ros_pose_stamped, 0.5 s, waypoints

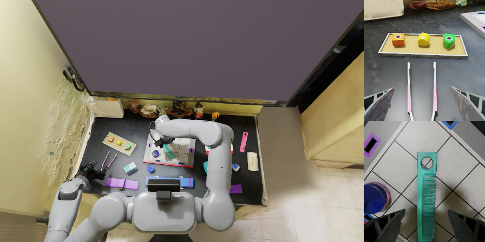R 403 26 72, 2 1 -100, 56 -83 0, 46. L 275 390 64, 76 -29 -58, -36 -93 0, 63. Camera -88 -43 1285, 48 -2 -88, 1 -100 2
right_pose: {position: {x: 0.4029, y: 0.0265, z: 0.0716}, orientation: {x: -0.957, y: -0.291, z: -0.010, w: 0.003}}
right_gripper: {position: 0.0464}
left_pose: {position: {x: 0.2751, y: 0.3895, z: 0.0636}, orientation: {x: 0.873, y: -0.162, z: 0.453, w: 0.083}}
left_gripper: {position: 0.0633}

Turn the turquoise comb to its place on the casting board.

right_pose: {position: {x: 0.3980, y: 0.0236, z: 0.0273}, orientation: {x: -0.957, y: -0.291, z: 0.002, w: -0.002}}
right_gripper: {position: 0.0433}
left_pose: {position: {x: 0.2751, y: 0.3897, z: 0.0636}, orientation: {x: 0.873, y: -0.162, z: 0.453, w: 0.083}}
left_gripper: {position: 0.0646}
